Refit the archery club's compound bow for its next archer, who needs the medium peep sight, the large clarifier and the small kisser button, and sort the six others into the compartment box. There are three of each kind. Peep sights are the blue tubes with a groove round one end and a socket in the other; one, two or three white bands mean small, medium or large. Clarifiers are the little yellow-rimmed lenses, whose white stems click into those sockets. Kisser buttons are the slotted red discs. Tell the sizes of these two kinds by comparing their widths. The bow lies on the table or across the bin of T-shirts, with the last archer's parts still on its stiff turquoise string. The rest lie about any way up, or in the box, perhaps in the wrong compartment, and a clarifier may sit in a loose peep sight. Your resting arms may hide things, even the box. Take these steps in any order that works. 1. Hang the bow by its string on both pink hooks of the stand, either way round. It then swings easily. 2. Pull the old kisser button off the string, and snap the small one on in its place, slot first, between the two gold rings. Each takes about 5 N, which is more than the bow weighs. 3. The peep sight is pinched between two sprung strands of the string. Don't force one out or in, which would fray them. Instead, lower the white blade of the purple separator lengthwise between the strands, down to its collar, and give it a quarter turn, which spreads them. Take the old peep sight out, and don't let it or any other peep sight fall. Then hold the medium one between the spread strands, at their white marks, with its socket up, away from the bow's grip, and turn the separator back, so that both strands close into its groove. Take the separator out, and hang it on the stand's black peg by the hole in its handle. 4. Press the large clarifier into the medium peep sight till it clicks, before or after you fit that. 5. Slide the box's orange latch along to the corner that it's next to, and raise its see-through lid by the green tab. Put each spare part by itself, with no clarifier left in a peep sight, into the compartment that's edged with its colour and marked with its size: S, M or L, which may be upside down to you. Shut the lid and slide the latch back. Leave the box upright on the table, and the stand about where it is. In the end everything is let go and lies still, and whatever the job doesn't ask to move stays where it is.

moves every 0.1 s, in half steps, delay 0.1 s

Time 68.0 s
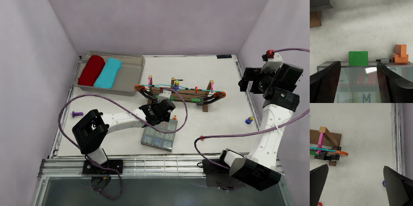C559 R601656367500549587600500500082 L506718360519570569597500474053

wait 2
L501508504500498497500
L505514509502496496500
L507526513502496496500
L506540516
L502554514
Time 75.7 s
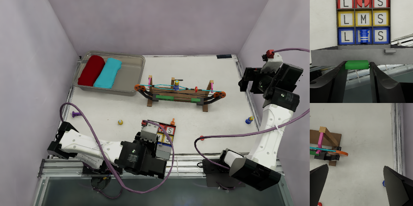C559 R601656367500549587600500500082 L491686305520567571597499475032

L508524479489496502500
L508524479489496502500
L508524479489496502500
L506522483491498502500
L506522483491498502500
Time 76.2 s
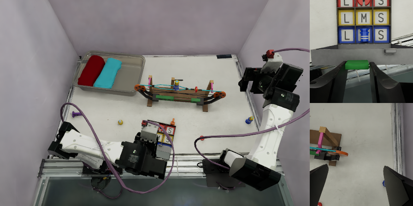C559 R601656367500549587600500500082 L491686305519568571597499475032

L506522483491498502500
L506522483491498502500
L506522483491498502500
L506522483491498502500
L506522483491498502500
L506522483491498502500
L506522483491498502500
L505522485491498502500
L506522486491498502500
L498518480491496502508
L491516476491496502500
L487516465491494502500
L486512464494494503500
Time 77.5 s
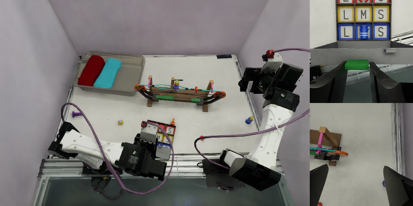C559 R601656367500549587600500500082 L490687302519570569597498476032

L487512465496496501500
L490510468
L494508476
L497506481503500500500
L499502490
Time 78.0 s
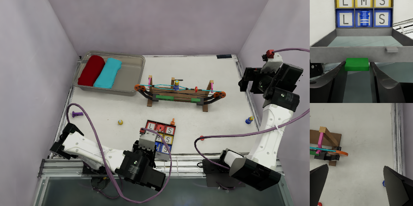C559 R601656367500549587600500500082 L488689295517572567597499476032

L499500496
hold
hold
hold
hold
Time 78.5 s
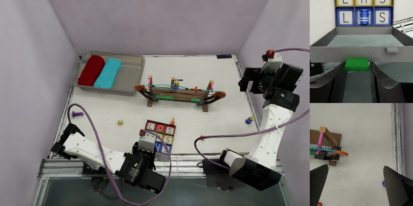C559 R601656367500549587600500500082 L488689295517572567597499476032

hold
hold
L503498503
L503498503
L503498503
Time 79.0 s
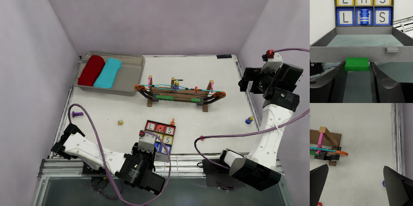C559 R601656367500549587600500500082 L488690294517572567597499476032

L503498503503500500522
L503498503503500500522
L501498504503500500517
L501496504
L501494504
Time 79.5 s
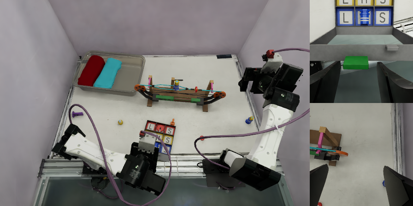C559 R601656367500549587600500500082 L488690294517572568597499477053

L501496504
L500496503
L500496503
hold
hold
hold
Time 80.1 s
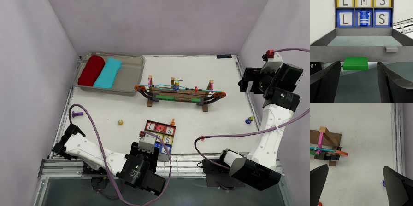C559 R601656367500549587600500500082 L488689295517571568597499477053

L499486499497506500500
L497476497494510500500
L496462493492514497500
L493452493490516495500
L492450491490516493500
L491452490489514494500
L491470490490510495500
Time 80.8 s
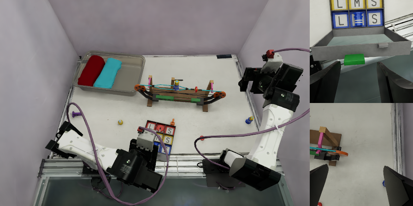C559 R601656367500549587600500500082 L489681294526572565595492470053

L493486490493508498500
L499490499492506497500
L508482506490504493500
L519478518491504487500
L529474525489502483500
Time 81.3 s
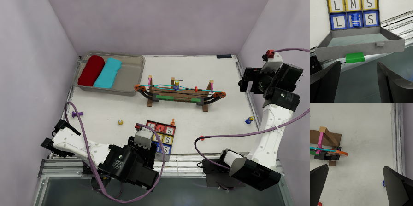C559 R601656367500549587600500500082 L489677296530572563594489468053

L535490533493502487500
L538506536497502494500
L542528546501502504500
L540546553502502511500
L533558557505502517500
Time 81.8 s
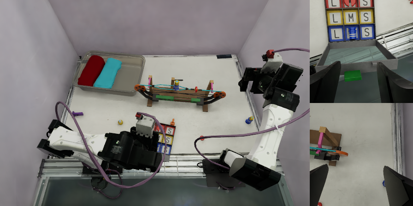C559 R601656367500549587600500500082 L493676306529570566595487472053

L530562554503502519500
L525554542501504513500
L518546535498502510500
L513538523497502508500
L511534517495500507500
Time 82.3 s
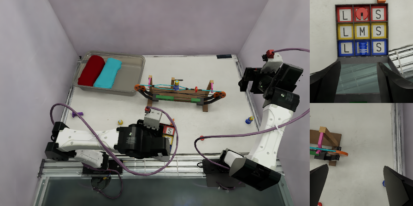C559 R601656367500549587600500500082 L494683316520569570597498474053

L510532507496502504500
L508530500494502503500
L510524496494502500500
L512520495493502498500
L512520495493502498500
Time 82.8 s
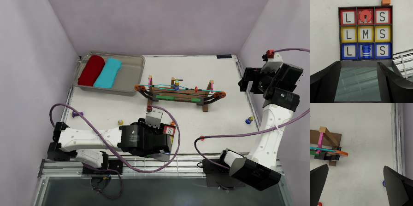C559 R601656367500549587600500500082 L494684318517569570597501475053

L512520495493502498500
L509518495493502498500
L507512496
L504506496
hold
